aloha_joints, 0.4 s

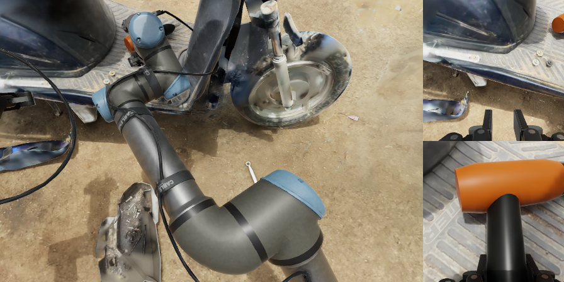R joints -55 -150 -33 -56 85 5, 897 136 356, 51 22 -84, 46 -89 5, 41. L joints -71 -84 -104 -46 87 5, 600 343 544, 60 12 -79, 20 -98 0, 25. Camera 304 -87 1008, 41 1 -91, 3 -100 0
[-1.245, -1.465, -1.817, -0.802, 1.512, 0.092, 0.29, -0.955, -2.613, -0.572, -0.978, 1.477, 0.091, 0.47]

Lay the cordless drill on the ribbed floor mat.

[-1.245, -1.465, -1.817, -0.802, 1.512, 0.092, 0.29, -0.956, -2.615, -0.581, -0.968, 1.479, 0.090, 0.00]
